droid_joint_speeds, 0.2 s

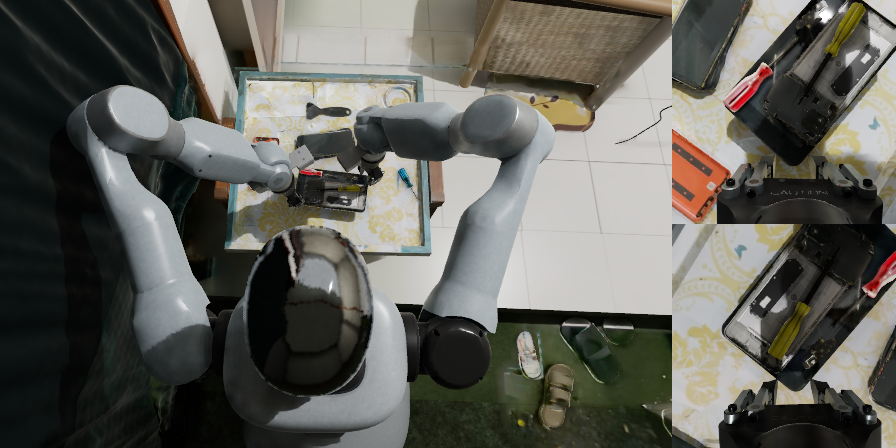R joints -133 -73 66 87 37 -13 -40, 480 -105 55, 4 1 -100, 83 56 4, 38. L joints -52 -71 120 -105 -117 25 -10, 410 85 56, 9 -13 -99, -83 -56 0, 37. Camera -40 -26 1278, 30 0 -95, 2 -100 1

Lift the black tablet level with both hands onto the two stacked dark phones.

[-0.13, -0.04, 0.13, -0.30, -0.18, 0.16, -0.18, 0.80, 0.01, -0.05, 0.00, 0.15, -0.11, 0.03, 0.01, 0.80]
